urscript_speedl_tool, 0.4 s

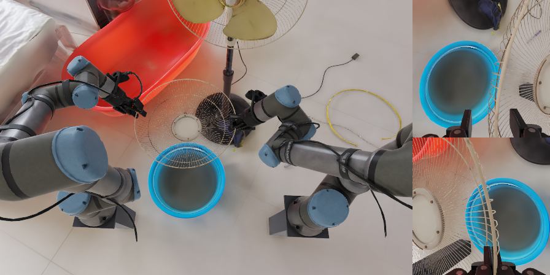R 115 968 476, -52 85 5, 85 52 -8, 4. L -268 972 540, 53 84 -12, 83 -54 -14, 44. Camera 1544, 1 91 41, 100 -1 0

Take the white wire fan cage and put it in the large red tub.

speedl(in_tool([0.000, 0.000, 0.000, 0.00, 0.00, 0.00]), a=5) # right
rq_move(255) # right
speedl(in_tool([0.001, 0.001, 0.010, 0.00, 0.00, -0.03]), a=5) # left
rq_move(127) # left
